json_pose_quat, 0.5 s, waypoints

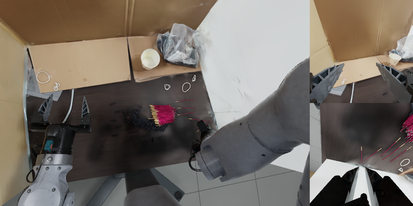R 200 -282 81, 23 -41 -88, 88 48 1, 14. L 351 202 196, 95 -13 -29, -14 -99 -1, 83. Camera 271 68 713, 9 -22 -97, -10 -97 21
{"right": {"position": [0.200, -0.282, 0.081], "rotation": [0.211, 0.495, 0.834, -0.121], "gripper": 0.014}, "left": {"position": [0.351, 0.202, 0.196], "rotation": [0.038, 0.800, -0.057, 0.596], "gripper": 0.083}}

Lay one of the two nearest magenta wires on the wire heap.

{"right": {"position": [0.205, -0.296, 0.014], "rotation": [0.210, 0.487, 0.839, -0.121]}}
